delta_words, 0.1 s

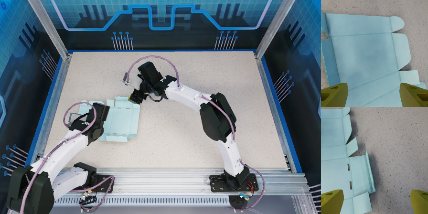R -133 810 559, -67 66 33, 27 -18 94, 72. L -311 845 414, -37 74 56, 23 -51 83, 55. Camera 940, 0 87 50, 100 0 0

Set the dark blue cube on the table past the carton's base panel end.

R right 77 up 10 away 1 tipaway 1 cw 13 tipleft 3 open 1 L right 31 up 10 away 66 tipnear 2 cw 21 tipleft 7 open 1
